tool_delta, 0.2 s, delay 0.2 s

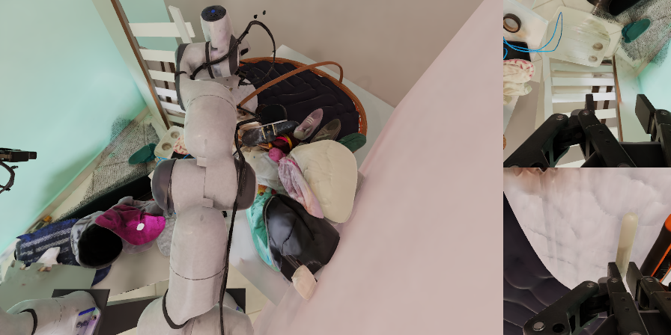R -81 705 729, 7 97 24, -96 0 28, 13. L -642 569 323, 7 88 47, -99 0 15, 45. Camera 975, 0 90 44, 100 0 0

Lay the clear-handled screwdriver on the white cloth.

R500500504500499500487 L499500499500500500499
